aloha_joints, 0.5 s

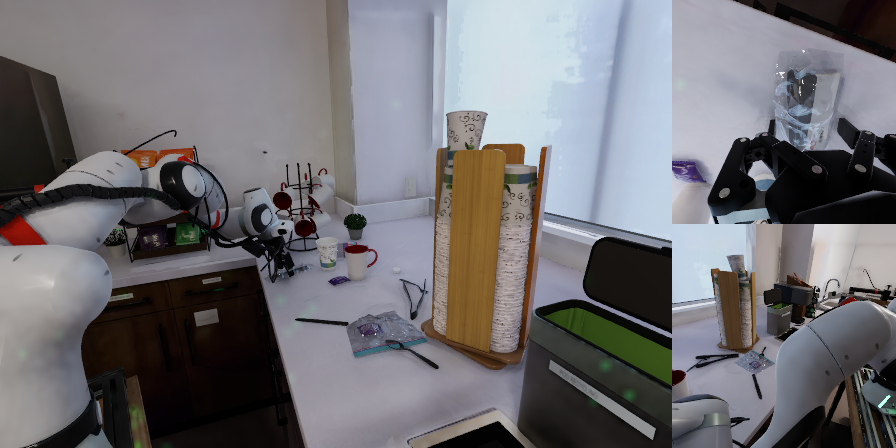R joints 52 64 -18 -62 5 138 42, 634 519 7, 26 0 -97, 0 100 0, 84. Camera 130 -562 511, 55 79 -27, 81 -58 -5
[0.915, 1.120, -0.306, -1.089, 0.095, 2.405, 0.731, 0.95]

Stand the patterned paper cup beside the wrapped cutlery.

[0.921, 1.034, -0.313, -1.142, 0.085, 2.382, 0.718, 0.95]
